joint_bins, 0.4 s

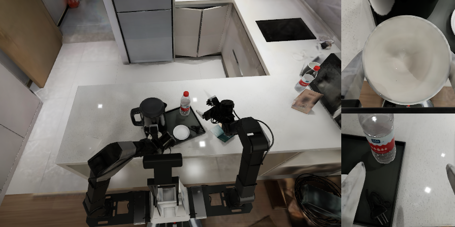R joints 5 112 -47 -39 21 -11, 463 -236 172, 78 44 -45, 48 -88 -1, 95. L joints -57 117 -70 20 38 -53, 301 53 133, 66 6 -75, 6 -100 -3, 90. Camera -107 -22 1022, 54 -1 -84, -6 -100 -2

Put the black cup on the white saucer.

128 128 129 126 127 128 243 130 136 121 92 97 191 123
